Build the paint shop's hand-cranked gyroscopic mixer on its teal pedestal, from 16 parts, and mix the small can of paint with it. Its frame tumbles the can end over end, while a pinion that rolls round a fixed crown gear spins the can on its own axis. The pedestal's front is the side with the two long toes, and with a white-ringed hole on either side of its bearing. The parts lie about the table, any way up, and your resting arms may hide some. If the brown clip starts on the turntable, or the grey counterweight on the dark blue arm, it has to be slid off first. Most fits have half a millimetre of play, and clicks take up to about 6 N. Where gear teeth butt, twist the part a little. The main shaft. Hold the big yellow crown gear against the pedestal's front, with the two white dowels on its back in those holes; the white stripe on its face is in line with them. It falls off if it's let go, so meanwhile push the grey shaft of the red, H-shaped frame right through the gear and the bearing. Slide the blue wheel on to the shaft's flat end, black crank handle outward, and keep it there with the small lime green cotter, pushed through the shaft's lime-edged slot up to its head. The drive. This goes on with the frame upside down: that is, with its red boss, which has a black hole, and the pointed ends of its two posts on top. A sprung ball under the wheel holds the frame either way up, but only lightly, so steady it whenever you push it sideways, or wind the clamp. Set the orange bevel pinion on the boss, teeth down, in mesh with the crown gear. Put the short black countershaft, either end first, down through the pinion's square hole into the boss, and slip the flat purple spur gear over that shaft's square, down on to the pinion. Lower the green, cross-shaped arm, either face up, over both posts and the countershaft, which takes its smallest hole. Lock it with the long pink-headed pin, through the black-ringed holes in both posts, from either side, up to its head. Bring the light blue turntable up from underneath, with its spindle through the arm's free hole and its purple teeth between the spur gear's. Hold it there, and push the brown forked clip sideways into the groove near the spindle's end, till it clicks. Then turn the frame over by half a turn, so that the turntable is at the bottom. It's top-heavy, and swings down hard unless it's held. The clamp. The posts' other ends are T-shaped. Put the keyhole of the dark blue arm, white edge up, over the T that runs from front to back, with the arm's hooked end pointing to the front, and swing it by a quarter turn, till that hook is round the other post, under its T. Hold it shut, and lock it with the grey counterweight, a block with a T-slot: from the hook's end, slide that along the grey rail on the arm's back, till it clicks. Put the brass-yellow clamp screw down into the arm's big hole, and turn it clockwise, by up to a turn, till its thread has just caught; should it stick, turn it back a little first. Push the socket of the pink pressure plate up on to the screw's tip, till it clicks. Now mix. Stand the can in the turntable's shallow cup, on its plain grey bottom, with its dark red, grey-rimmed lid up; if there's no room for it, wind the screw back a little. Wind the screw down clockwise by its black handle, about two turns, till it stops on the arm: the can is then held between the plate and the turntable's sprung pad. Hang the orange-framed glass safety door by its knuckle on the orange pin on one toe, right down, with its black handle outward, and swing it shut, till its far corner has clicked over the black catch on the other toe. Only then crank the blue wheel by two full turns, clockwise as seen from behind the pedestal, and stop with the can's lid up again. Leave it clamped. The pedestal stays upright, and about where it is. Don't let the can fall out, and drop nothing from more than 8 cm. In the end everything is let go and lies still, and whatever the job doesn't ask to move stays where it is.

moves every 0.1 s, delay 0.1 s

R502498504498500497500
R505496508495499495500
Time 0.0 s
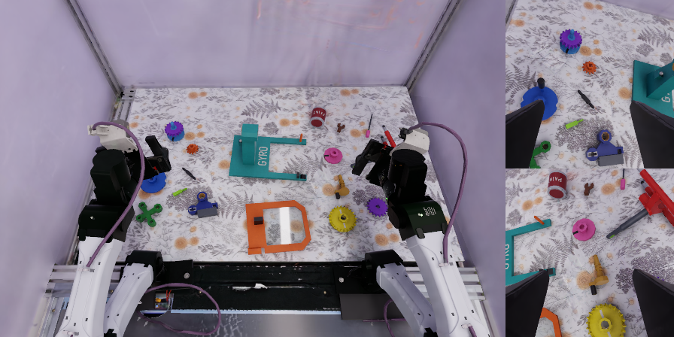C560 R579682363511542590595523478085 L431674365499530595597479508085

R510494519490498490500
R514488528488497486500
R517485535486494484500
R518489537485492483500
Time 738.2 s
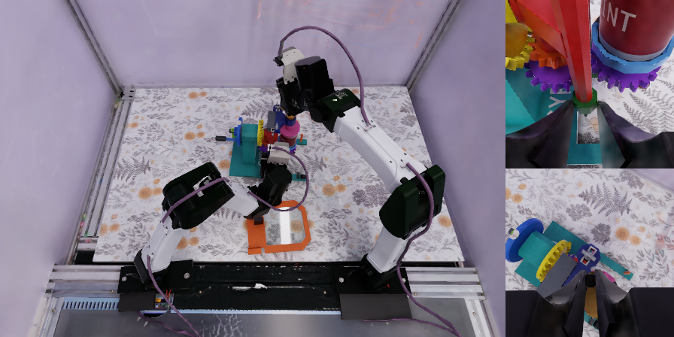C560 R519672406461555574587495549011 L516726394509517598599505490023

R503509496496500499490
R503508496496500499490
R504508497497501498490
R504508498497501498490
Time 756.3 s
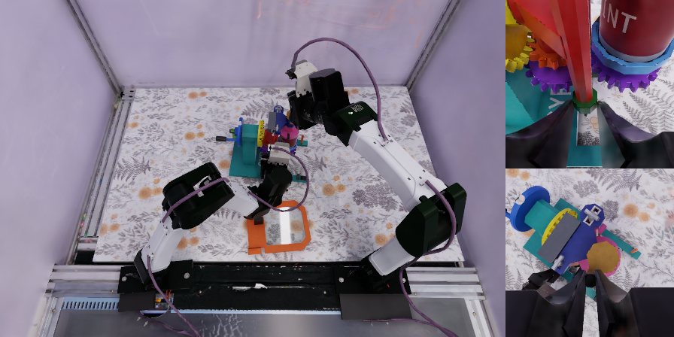C560 R525674395458558570586501551011 L516726394510517598599505489023

R482495502501497503490
R482495503501497503490
R483495505500498503490
R484495506500498503490
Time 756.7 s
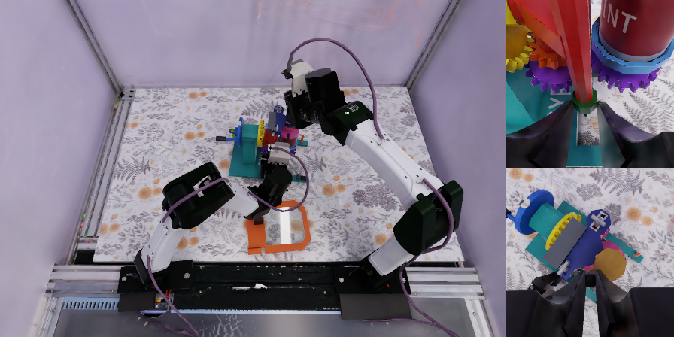C560 R522674396457557570585500552011 L516726394510517598599505489023

R485495507500499503490
R488495504500499503490
R489495505500499503490
R489495506500499503490
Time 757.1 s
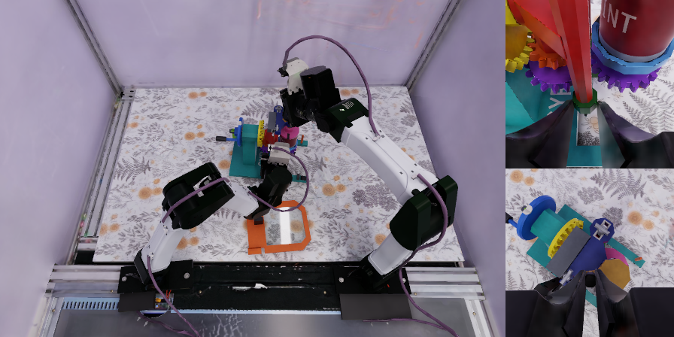C560 R520674398457558570585500552011 L516726394510517598599505489023

R488495507500499503490
R489495508500499503490
R491495507500499504490
R492495506501499504490
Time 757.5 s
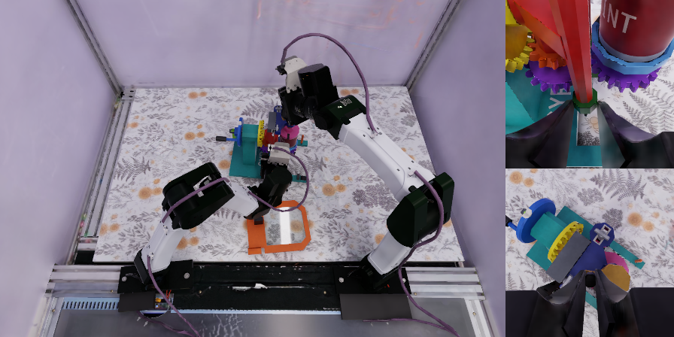C560 R519674399458558569585500552011 L516726394510517598599505489023

R492495505501499504490
R492495505501499504490
R492495505501499504490
R492495505501499504490
R492495505501499504490
R492495505501499504490
R492495504501499504490
R492495504501499504490
R492495505501499504490
R492495505501499504490
R492495505501499504490
R492495505501499504490
R492495505501499504490
R492495504501499502490
R492495504500499500490
R493496504500499498490
R493496504501499497490
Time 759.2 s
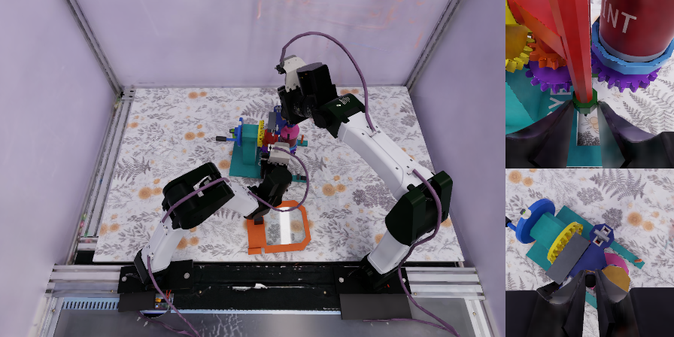C560 R519674400459560569586500551011 L516726394510517598599505489023

R494496503501499496490
R494495503501498495490
R495495503501498495490
R495495502502498495490
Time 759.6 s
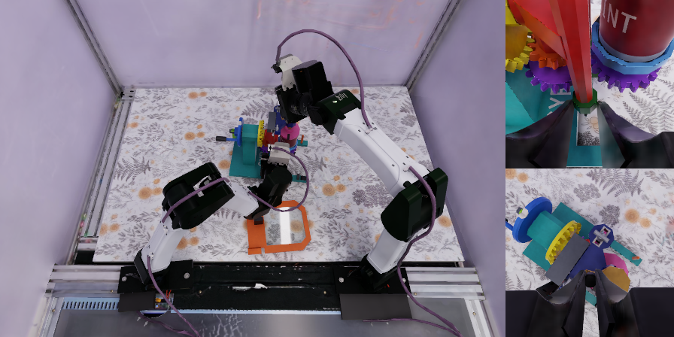C560 R518674400462562568586497551011 L516726394510517598599505489023

R496495502502498497490
R497496502502498498490
R497495502502498499490
R497495502502497499490
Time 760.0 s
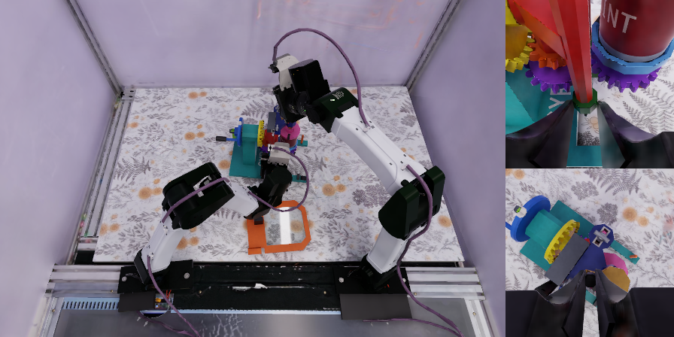C560 R518674400464563568586495551011 L516726394510517598599505489023

R497495502502497499490
R497495502502497499490
R497495502502497499490
R497495502502497499490
R497495502502497499490
R497495502502497499490
R497495502502497499490
R497495502502498499490
R497495502502498499490
R496496503502498498490
R496496504502498497490
R496496505502498496490
R496497507502497496490
R496497509502497495490
R496497511502497495490
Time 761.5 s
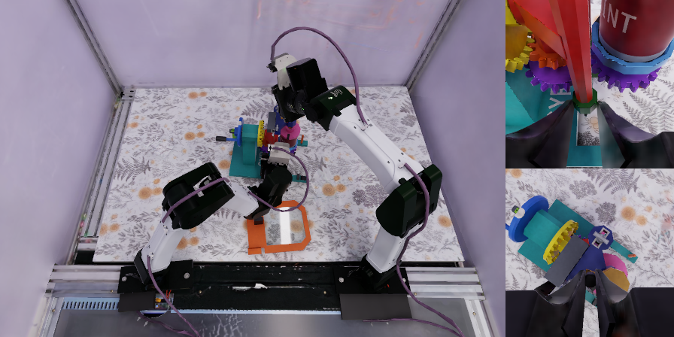C560 R518674401465564568586493550012 L516726394510517598599505489023

R498498512502497496490
R499498513502497497490
R501498513502497498490
R502498516503497498490
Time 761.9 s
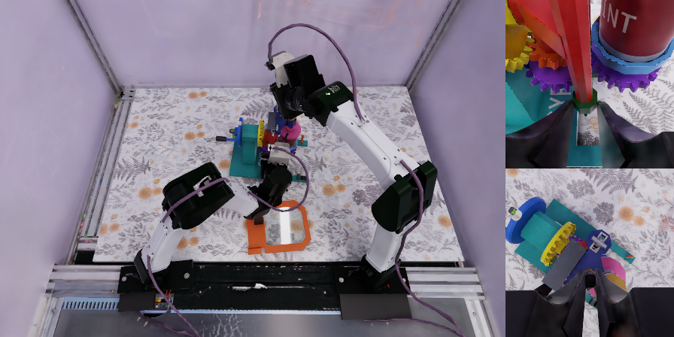C560 R518674402467566567586492551012 L516726394510517598599505489023

R504498518503498499490
R505498518504497499490
R507498519504497499490
R509498519504497499490
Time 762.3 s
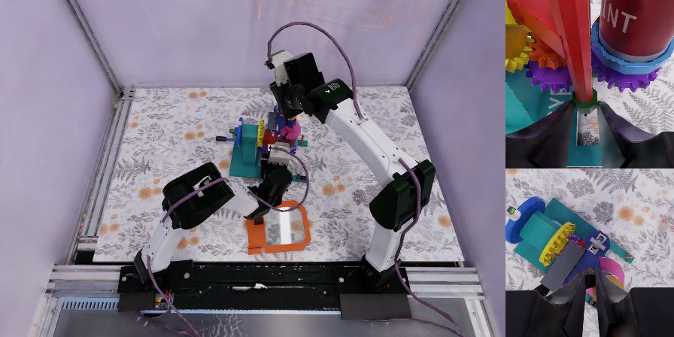C560 R518674403466567566585492552011 L516726394510517598599505489023

R509498518504498499490
R511498519504499498490
R513498518505500498490
R514498518505500497490
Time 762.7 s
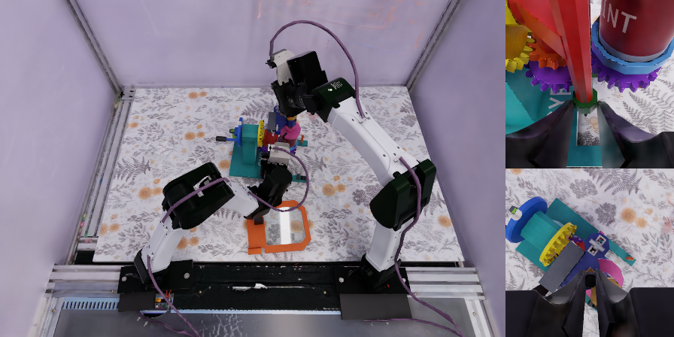C560 R518674404463566565584494554011 L516726394510517598599505489023

R515498517505501497490
R516499516505501497490
R516498516505501497490
R516498516505501496490
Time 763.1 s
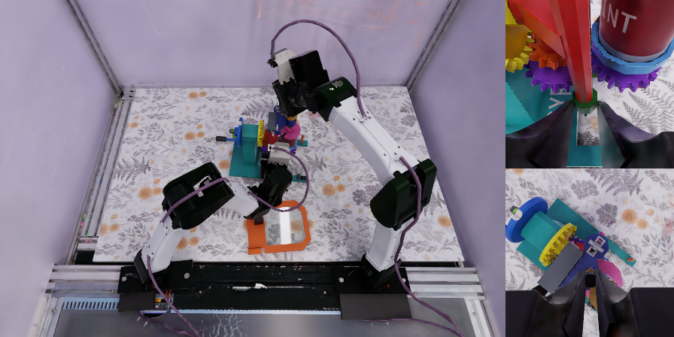C560 R519674404462566565584495555011 L516726394510517598599505489023

R515498514505501496490
R515498514505502496490
R515498514505502496490
R515498514505502496490
R515498514505502496490
R515498514505502496490
R515498514505502496490
R514498514505502496490
R514498513505502496490
R514498514505502496490
R514498514505502496490
R514498513505502496490
R513499512504502496490 L500500500500500499490
R511499510503501497490 L500500500500500498490
R508499509502501498490 L500500500500500497490
R506499507 L500500500500501496490
R506499507501501499490 L500500500500501496490
R505499506 L500500500500501495490
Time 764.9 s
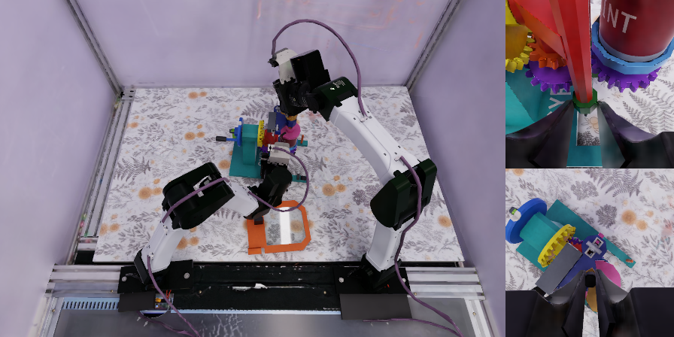C560 R519674404461566564583495555011 L516726394510517598599505489023

R504499504500500500490 L500500500500501494490
R503499504 L500500500500501494490
R504499505 L500500500499501495490
R504499505 L501500500499500497490
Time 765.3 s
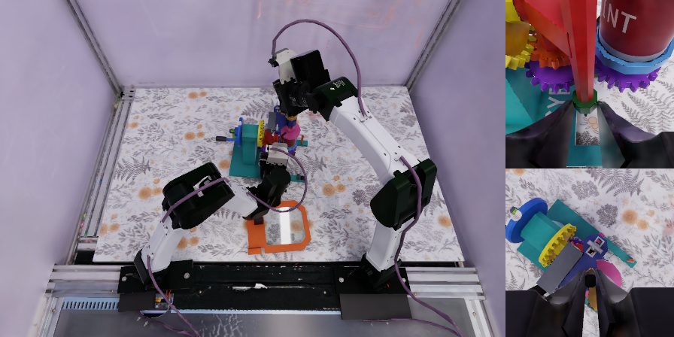C560 R519674404461566564583496555012 L516727394511516598599501489023

R505499506
R505499506
R505499506
R504499505
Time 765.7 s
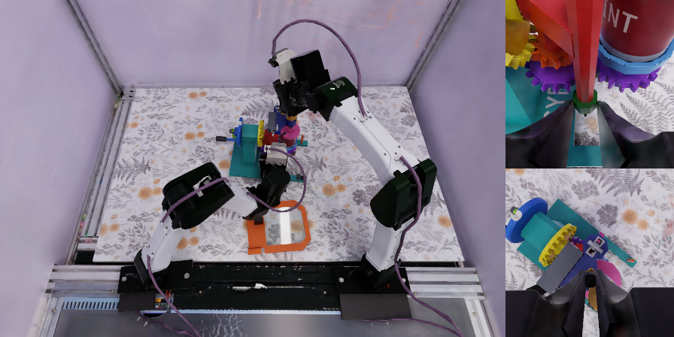C560 R519674404461566564583496555012 L516727394511516598599499489023

R504499505
R504499505
R505499506
R505499506
R504499506
R504499505
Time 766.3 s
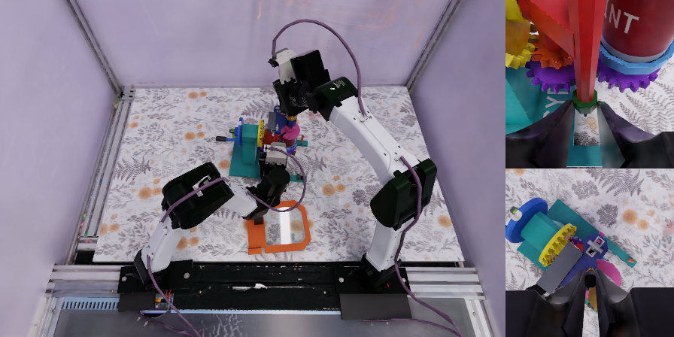C560 R519674404461566564583496555012 L516727394511517598599499489023

R504499505
R504499506
R504499506
R504499506 L500500500500500502490
R505499506 L500500500501500503490
R504499506 L500500500501500504490
R504499506 L500500500501500504490
R504499505 L500500500501500503490
R504499506 L500500500501500503490
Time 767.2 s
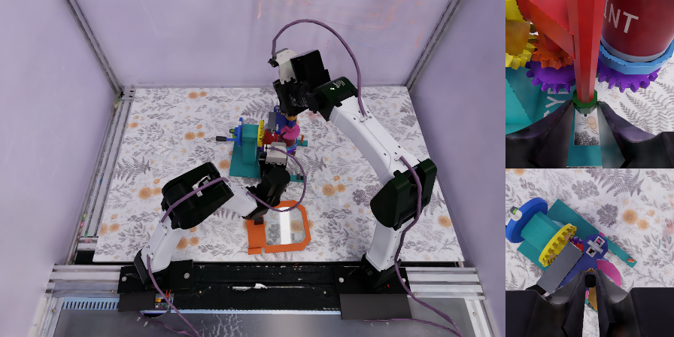C560 R519674404461566564583496555012 L516727394511517598599500489023

R505499506 L501500500501500503490
R504499506
R504499506
R504499505
R504498506
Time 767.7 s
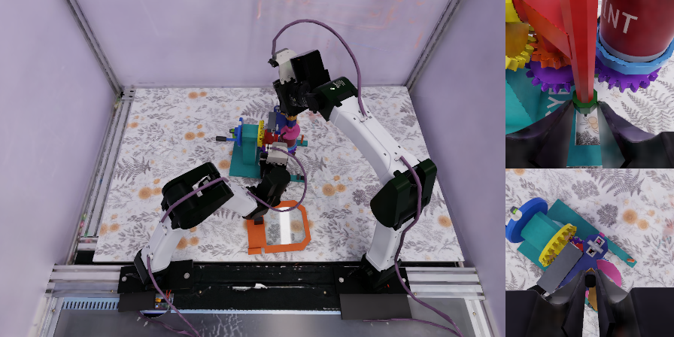C560 R519674404461566564583496555012 L516726394511517598599502489023

R505499506
R504499506
R504499506
R504499505
R504499506
R505499506
R505499507501501499506
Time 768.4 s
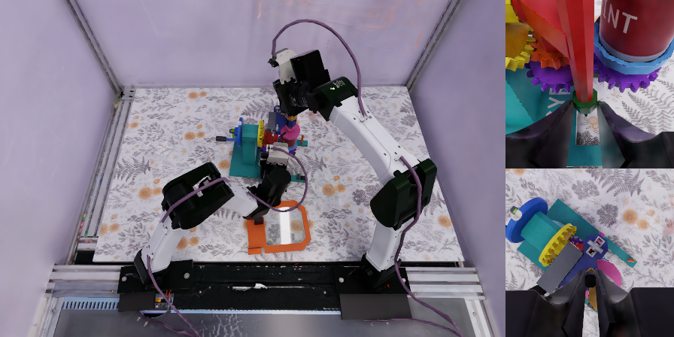C560 R519674404461566564583496555012 L516726394510517598599503489023

R505499507
R506499508
R508499510
R510500512
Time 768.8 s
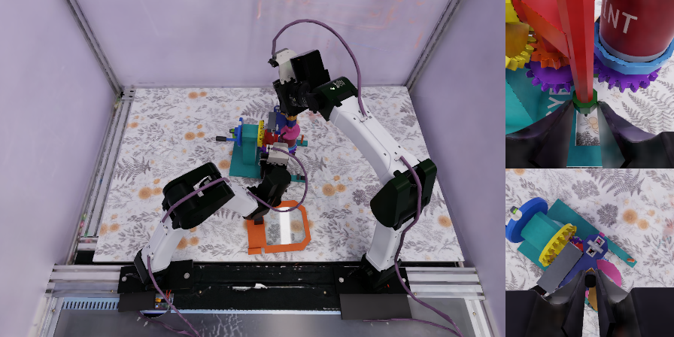C560 R519674404461566564583496555012 L516727394510517598599503489023

R512500513
R515500514
R518500514
R521500514502501498500
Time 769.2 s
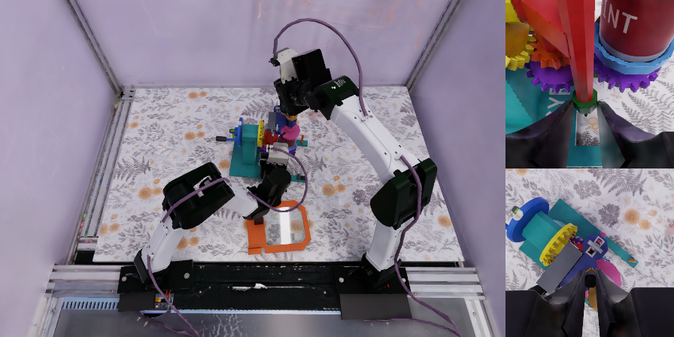C560 R519674404459566562583499556012 L516727394510517598599503489023

R523500513503501497500
R526500512503502496500
R529501511503502495500
R530501507503503495500
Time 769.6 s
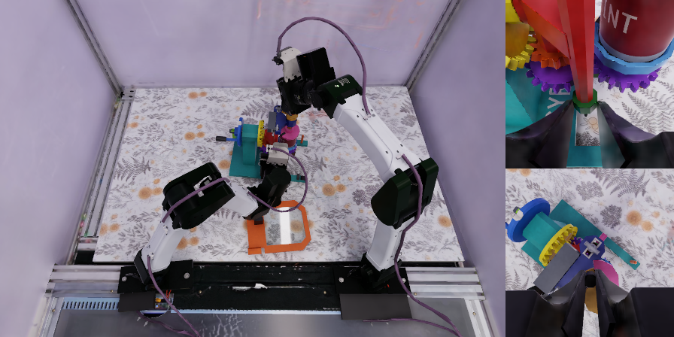C560 R520674406457566562582501557012 L516727394510516598599503489023

R531502503503502494500
R531502498502502494500
R530502494501502494500
R527502489500502494500
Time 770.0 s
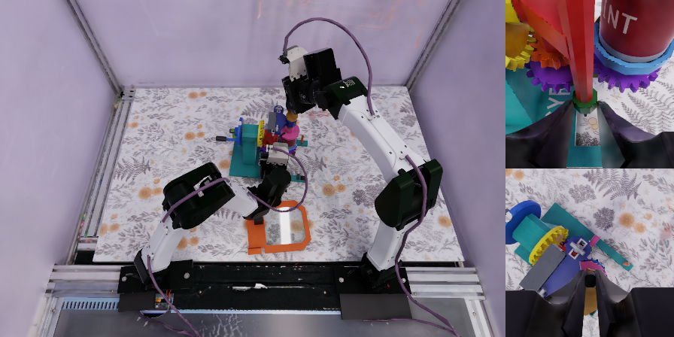C560 R525674407458564565583499555012 L516726394510516598599503489023

R522502487500501494500
R517502489500500495500
R512501490500499496500
R509501489500498497500
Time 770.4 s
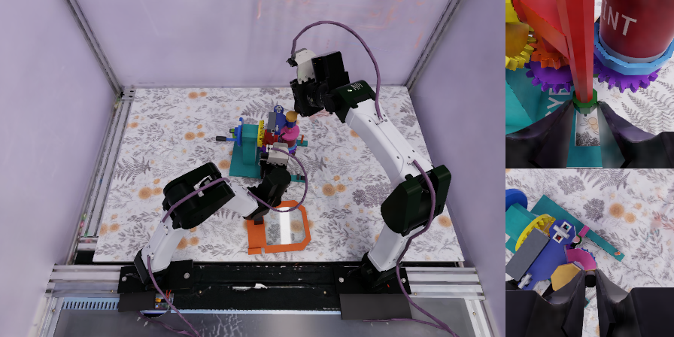C560 R529675405461565565585497553012 L516727394510516598599503489023

R508500491500498497500
R507500491500498497500
R505499492501498497500
R504499494502498498500
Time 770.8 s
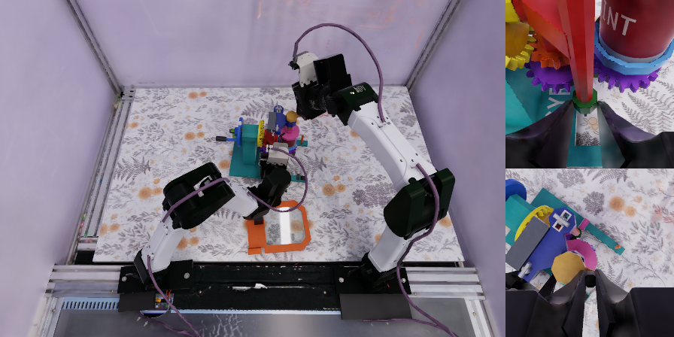C560 R531676402462566565585498553012 L516727394510516598599503489023

R503499495502498498500
R503498498502499498500
R503497501503499497500
R503497501503499497500
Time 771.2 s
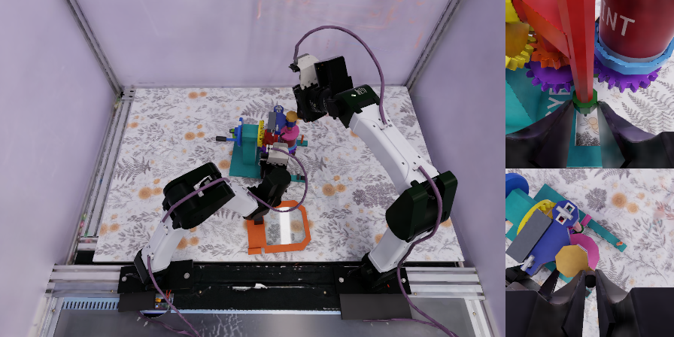C560 R531676401461567564585498553012 L516727394510516598599503489023

R503497501503499497500
R503497501503499497500
R503497501503499497500
R503497501503499497500
R503497501503499497500
R503497501503499497500
R503497501503499497500
R503497501503499497500
R503497501503499497500
R503497501503499497500
R502498500503499497500
R502498499503499497500
R501499497503499498500
R500499496503499498500
R498500494503499498500
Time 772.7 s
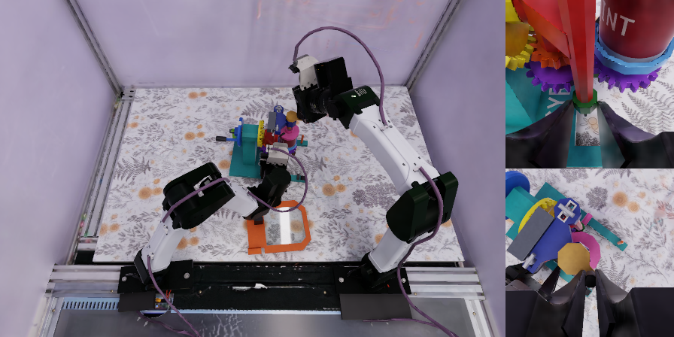C560 R530676399461567564584498554012 L516727394510516598599502490023

R496499494503500498500
R494499495503500498500
R493499496503501498500
R493499498503502498500
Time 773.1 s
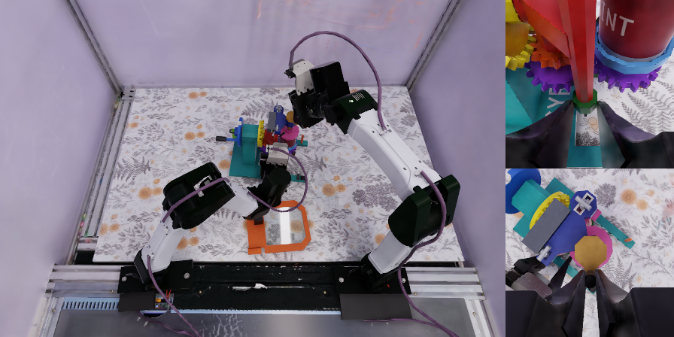C560 R527676396460567562583498556012 L516727394510516598599502490023

R493499499503502498500
R492499501503502499500
R491499503502502499500
R488499505
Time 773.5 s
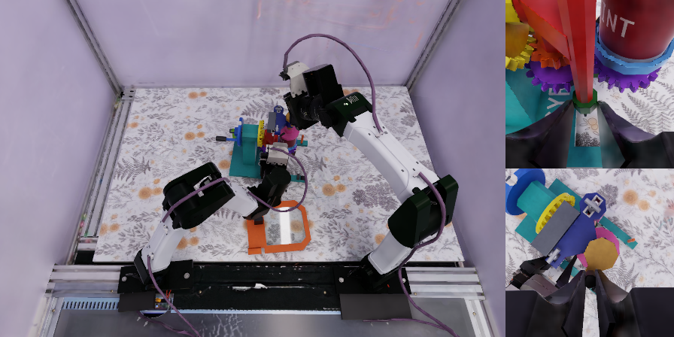C560 R525676395462567564584496554012 L516727394510516598599502489023

R486499508
R485499511
R486499513
R488499515
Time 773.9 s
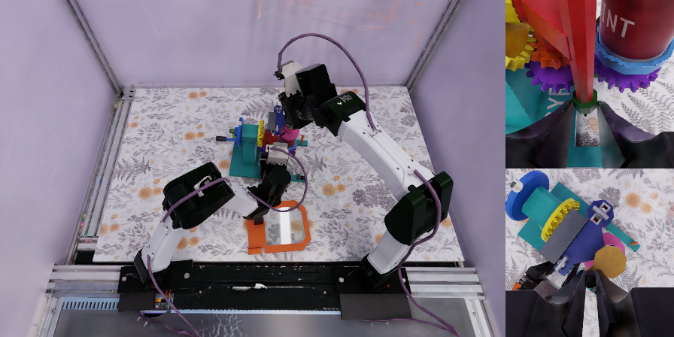C560 R521676396462567564584496554012 L516727394510516598599502489023

R490499517
R493500519
R496500520
R498500516
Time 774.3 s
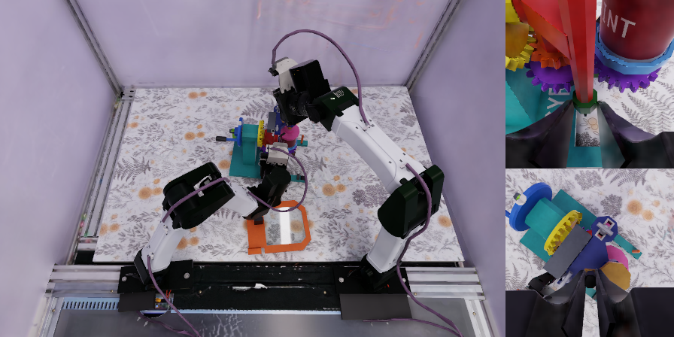C560 R518676400462567564584496554012 L516727394510516598599502489023

R501500515
R502500516
R503500517
R503500518
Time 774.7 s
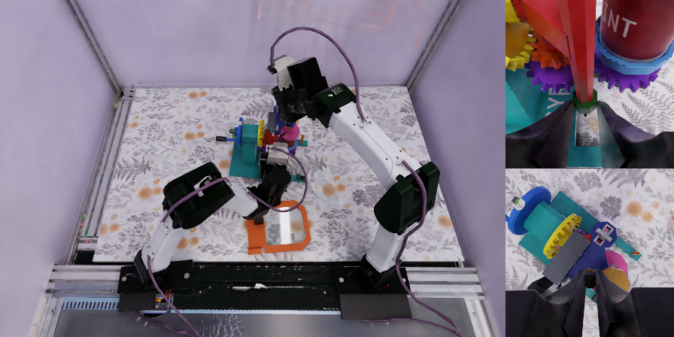C560 R518676400463568563584496554012 L516727394510516598599502489023

R503500519
R504500519503499501500
R505500519503499500500
R505500518504500500500
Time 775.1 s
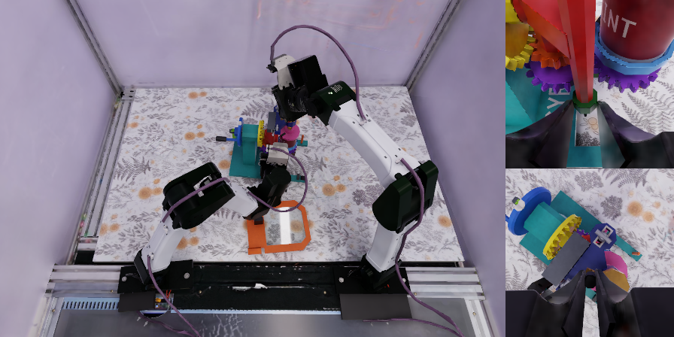C560 R518676401462568562584497555012 L516727394510516598599503489023

R505500518504500500500
R505500518504501500500
R505500518504501500500
R505501518504501499500
R505501518504501499500
R505500518504501500500
R505500518504501500500
R505500518504501500500
R505501518504501500500
R505500518504501499500
R505501518504501500500
R505500518504501500500
R505498519504503501500
R506496520504505503500
R506494521506504501500
R507492522509503499500
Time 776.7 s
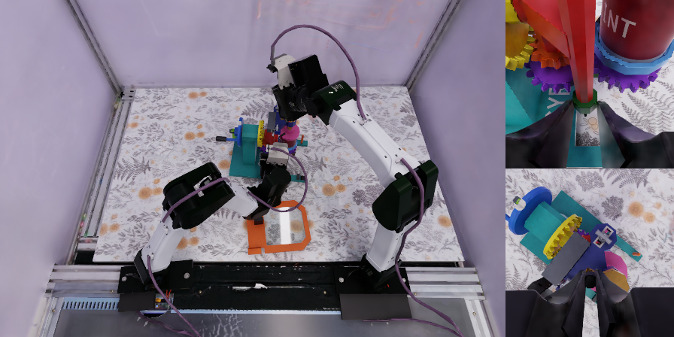C560 R518676401461568562583497555012 L516727394510516598599503489023

R507491522509505500500
R507490522508506502500
R506490522508506502500
R506490522508505501500
R506490522509504501500
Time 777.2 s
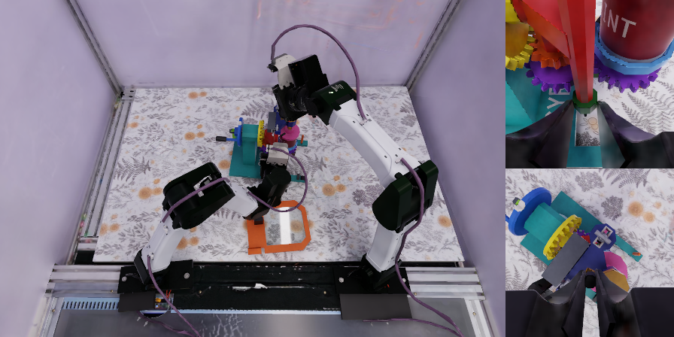C560 R518676401462568562584497554012 L516727394510516598599503489023

R506490522509504501500
R506490522509504501500
R506490521508504500500
R506490521508504500500
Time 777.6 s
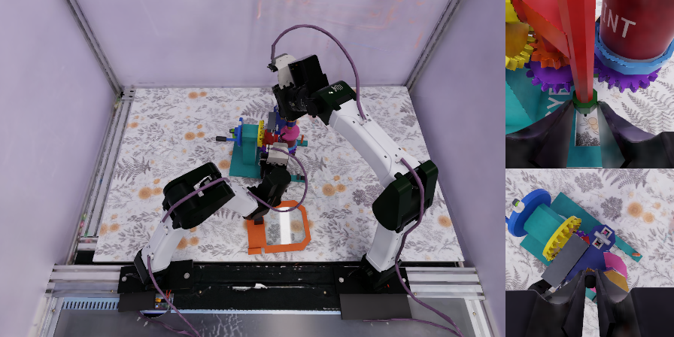C560 R518676401462568563584497554012 L516727394510516598599503489023

R506490521508504500500
R506490520508504500500
R506490520508504500500
R506490521508504500500
R506490521508504500500
R506490521508504501500
R506490521508504500500
R506490521508504500500
R500500500500500500500
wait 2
R503499504
R503499504501501500514 L500500500500500500530
R503499504501501500514 L499500500500500500530
R503498505502501500511 L500500500500500500527
R505498506502502499500 L499507499498501503500
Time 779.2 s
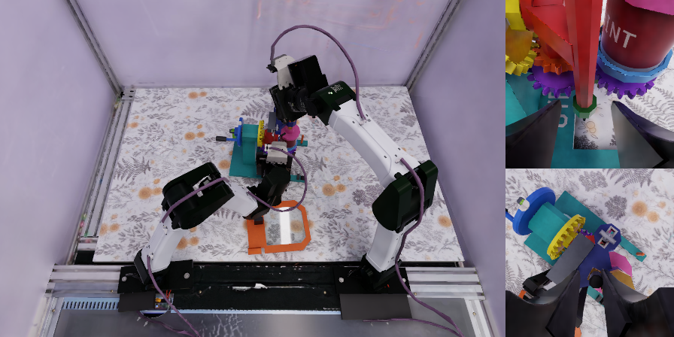C560 R517677401460568561583499555024 L516724394510514599600498491051

R506498506502502499500 L499512499497502506500
R506498507502502499500 L499511499497502506500
R506498507502502499500 L499511499497502505500
R506495506502502499500 L500510495497501505500
R507491505503502499500 L500508492498501505500
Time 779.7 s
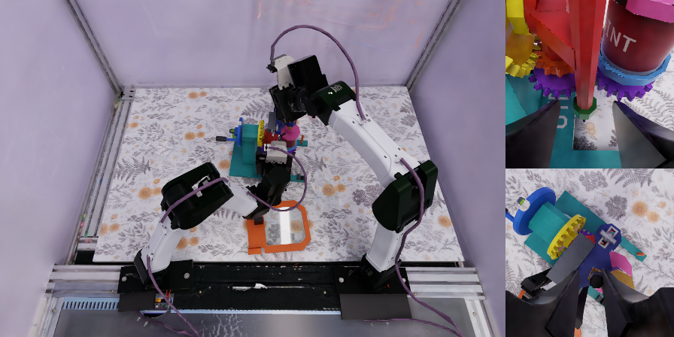C560 R517677400460568561583499555024 L516724394510515598600499491051

R509483501503502499500 L500501485498501504500
R511476498503502499500 L499495478499501503500
R519465494503502499531 L497485470499501504500
R525455492504502500531 L497475466499502504500
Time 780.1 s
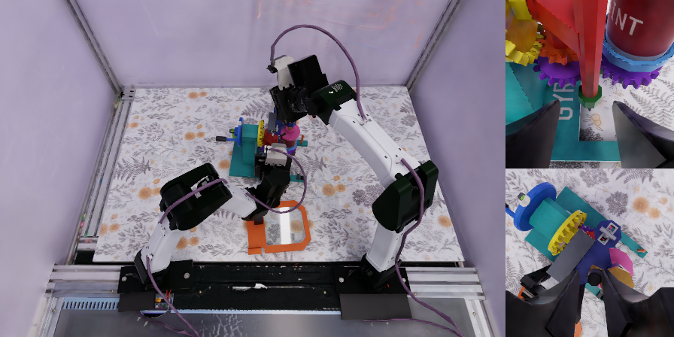C560 R519677398462572558583500555033 L514725390510517598599503490051

R521456498507502502523 L488468473497504510500
R514457505510502503500 L478467482495505515500
R507455513515502505500 L469471488492508522500
R500450518518501507500 L465479488490511527500
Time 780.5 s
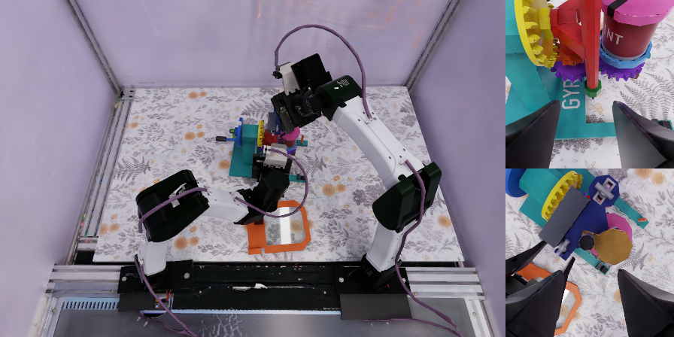C560 R524679391468581550584500554056 L511710383513518597599508485051

R498447522521501509500 L472495491491509524500
R496446524521500509500 L470503487490510525500
R496448524521500509500 L470506483489511526500
R495451522520500509500 L472509484489510524500
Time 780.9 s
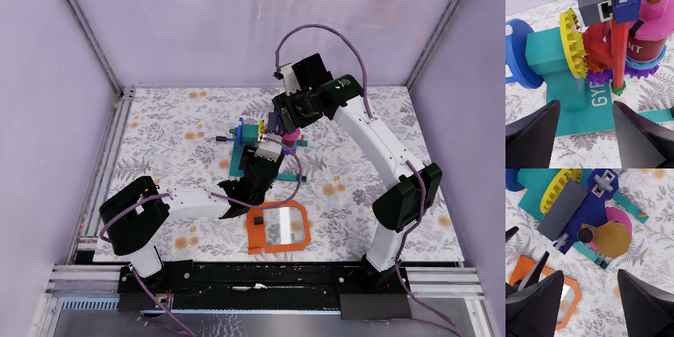C560 R525676392467579552584500554056 L502704381517527595594525476051

R495462518517500508500 L467499484490511522500
R495475514512500505500 L465498483489513523500
R494487513508500503500 L471505484490511521500
R495497511504500502500 L475507491489512522493
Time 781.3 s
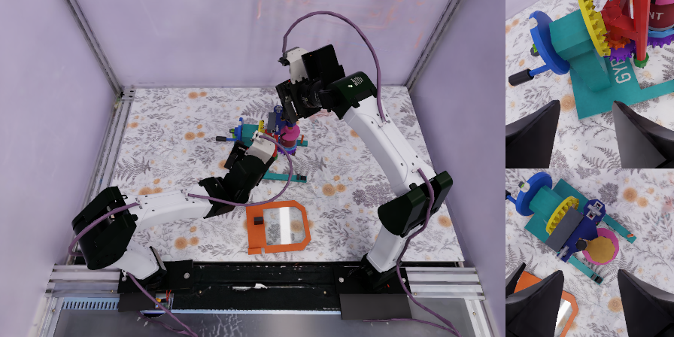C560 R524665395462569562584498554056 L492698377520536591587537467051

R496502508 L481512497487514524493
R511503499 L482514504485516525495
R526504492 L486506507486518523500
R528505488497499499500 L494500505489516516500
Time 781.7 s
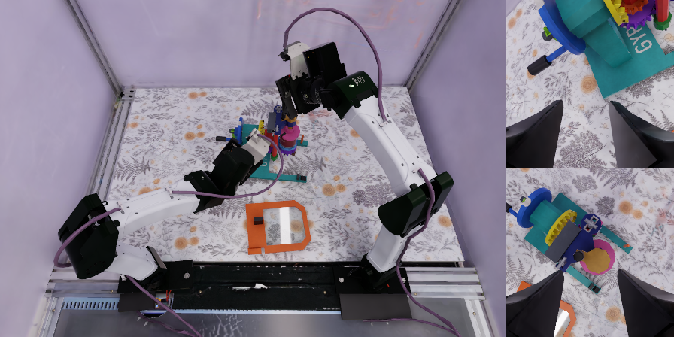C560 R526665397463567565585496553056 L484700378520550584574548453045

R518512479498492501500 L495500504488518516500
R501520473498485503500 L492499503487520516500
R487536466497479503500 L490497504487520516500
R476538468497476505500 L489498502487520514500
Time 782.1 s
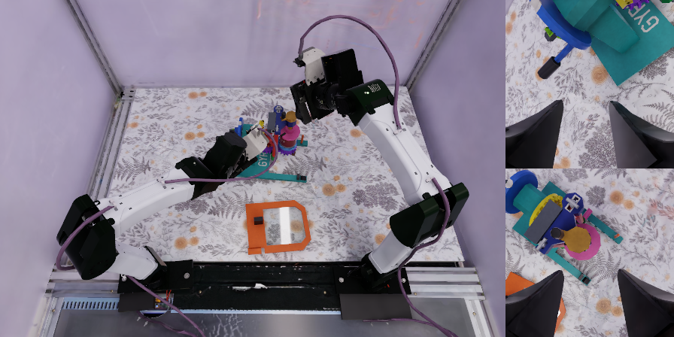C560 R532669392459567562582497558056 L480698380524561576560552439045

R473534473499477506500 L492501499487520513500
R472532471500477507500 L492501496486520511500
R474531469501477508500 L491499496486520510500
R474530466502477508500 L491499495487520509500
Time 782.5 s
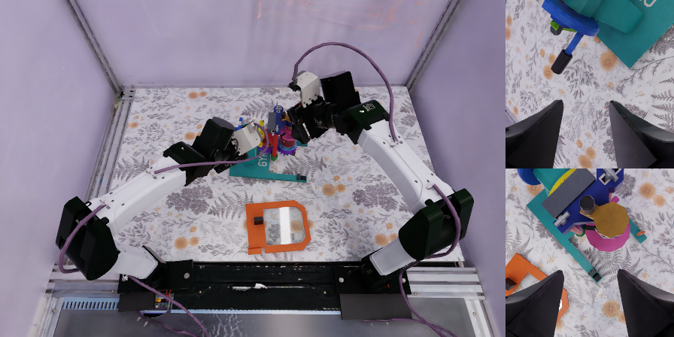C560 R529679386449567554572500569056 L475696380527569567547551428045

R474529463502476508500 L491500493486521507500
R475530462502476508500 L492501490486521506500
R476532460502476508500 L492499489485522505500
R474534461501476509500 L495498492486523503500
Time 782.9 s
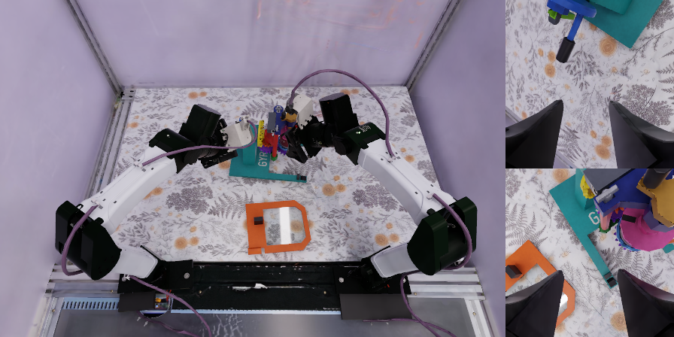C560 R524691377435562544557502582056 L469692379532577554531546417045

R471534462502475509500 L497499494485524501500
R471529466502477509500 L500501495485522500500
R470529467502476510500 L506506504485523498500
R470529466502476510500 L512510513486524495500
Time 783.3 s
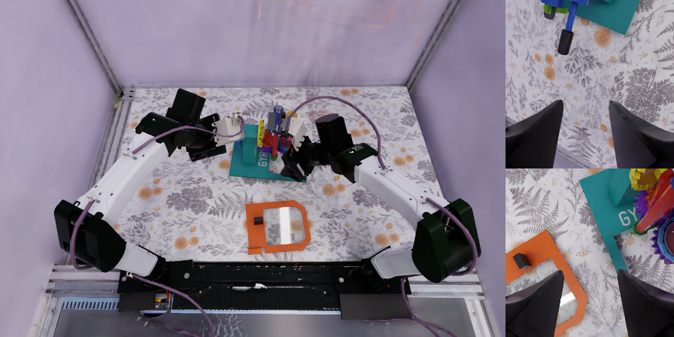C560 R519700370426558534543503590056 L466689380539582543518539410045

R472527468501477510500 L514512517487522494500
R473531463500476509500 L514515522487522492500
R475534460499476509500 L515514523488522489500
R479534459499477508500 L514511522490521488500
